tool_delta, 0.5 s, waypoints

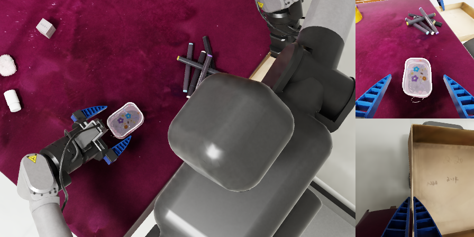R 337 1530 403, 30 83 -47, -63 -20 -75, 6. L -173 1421 202, 65 55 53, 64 0 -77, 102. Camera 1492, 0 99 15, 100 0 0

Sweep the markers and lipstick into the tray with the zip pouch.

R500500500500500500494 L486499494499497502500
